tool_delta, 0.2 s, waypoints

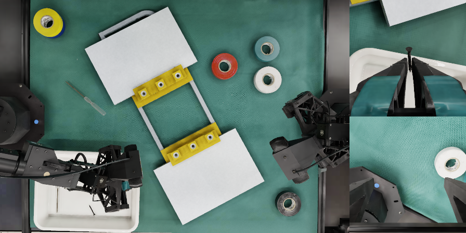R 286 665 -36, -6 100 -1, -55 -2 84, 70. L -95 781 -181, 49 84 -24, 18 -37 -91, 4. Camera 884, 2 100 -2, 100 -2 0

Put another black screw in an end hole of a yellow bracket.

R500500500500500500499 L527481507489539520496
